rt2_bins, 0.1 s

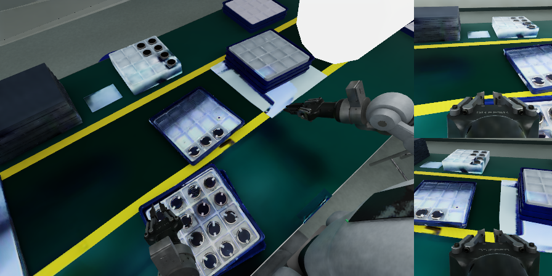R 398 -297 145, 79 16 -60, 19 -98 -1, 17. L 388 259 147, 81 -13 -57, -15 -99 2, 17. Camera 185 235 760, 41 -31 -86, -61 -79 0

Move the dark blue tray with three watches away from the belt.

0 145 136 123 129 128 126 216 143 115 122 128 129 134 218
